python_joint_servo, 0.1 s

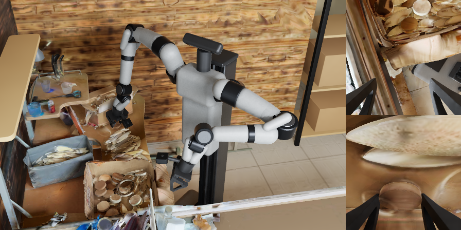R joints -63 96 -119 -104 -9 21 -18, 109 -492 20, -5 -28 -96, 99 -16 -1, 49. L joints -30 79 -27 -147 58 65 -18, 401 149 202, 20 -35 -92, -85 -52 1, 64. Torso joints 583. Base. Camera 1257 848 1267, -64 -53 -56, -64 77 0
right.servo_j([-1.092, 1.682, -2.076, -1.817, -0.163, 0.369, -0.319])
right.gripper.move(0.049)
left.servo_j([-0.520, 1.381, -0.472, -2.571, 1.008, 1.133, -0.316])
left.gripper.move(0.064)
torso.move(0.583)
base.move(0.000, 0.000, 0.000)

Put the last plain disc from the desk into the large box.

right.servo_j([-1.168, 1.758, -2.093, -1.894, -0.235, 0.369, -0.407])
right.gripper.move(0.042)
left.gripper.move(0.065)
